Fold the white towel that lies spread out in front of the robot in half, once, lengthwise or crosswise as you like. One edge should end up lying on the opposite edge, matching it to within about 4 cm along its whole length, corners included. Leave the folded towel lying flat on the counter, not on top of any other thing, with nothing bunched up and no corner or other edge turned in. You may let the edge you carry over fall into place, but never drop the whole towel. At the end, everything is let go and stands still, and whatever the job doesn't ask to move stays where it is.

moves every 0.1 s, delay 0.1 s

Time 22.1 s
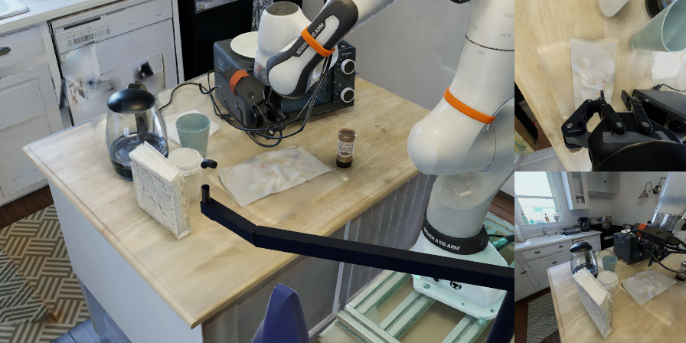C538 R502701548490599514445483581044e580568480

hold
R499502501
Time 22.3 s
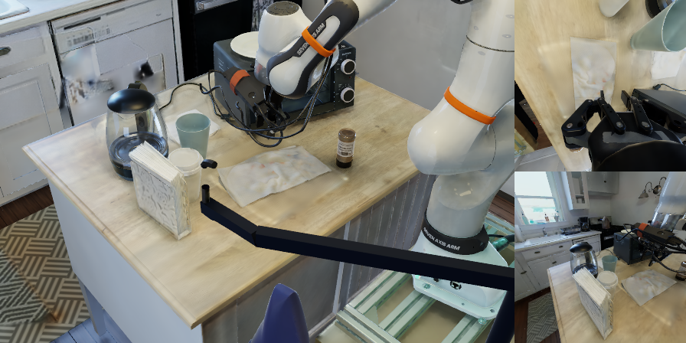C538 R502701548490599514445483581044e580568479

R498502501
R498502501
R498502501
R498502501
R498502501
R498502501
R498501501
R498501501
R498500501
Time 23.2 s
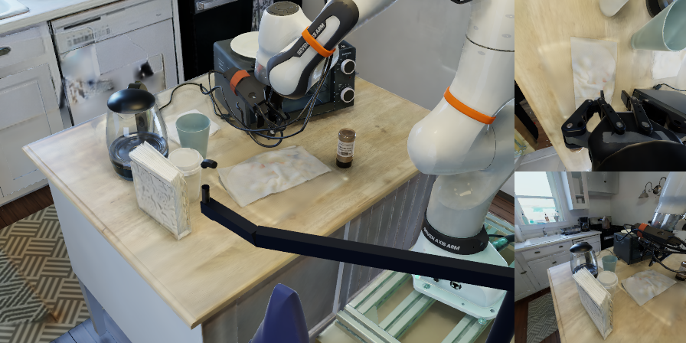C538 R502701548490599514445483582044e580568479

R498500501
R498499502
R498499502
R498500501
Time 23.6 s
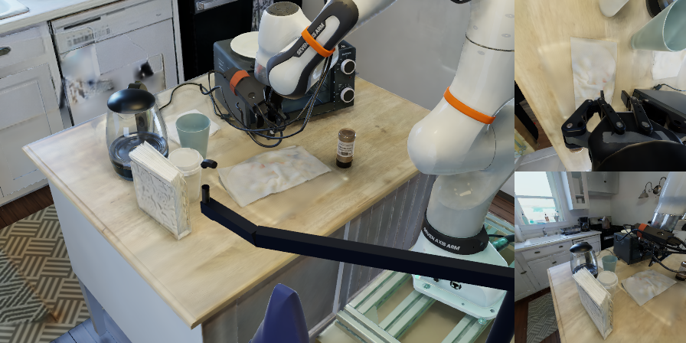C538 R502701548490599514445483582044e580568480

hold
hold
